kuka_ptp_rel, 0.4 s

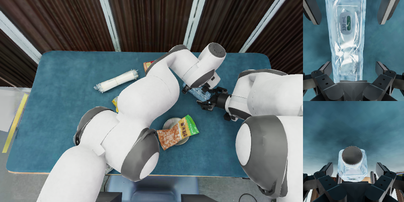R joints 7 32 -18 -128 104 131 -13, 569 -262 31, 50 56 -66, -74 68 1, 85. L joints -28 63 -15 -62 23 121 40, 622 -194 26, 5 9 -99, -74 68 3, 85. Camera 207 -3 843, 37 1 -93, 3 -100 -1

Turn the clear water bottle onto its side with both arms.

R: PTP_REL {A1 -0.18, A2 -0.09, A3 0.18, A4 -0.08, A5 -0.02, A6 0.10, A7 -0.07}
L: PTP_REL {A1 -0.04, A2 -0.09, A3 0.17, A4 -0.18, A5 -0.19, A6 0.29, A7 0.08}
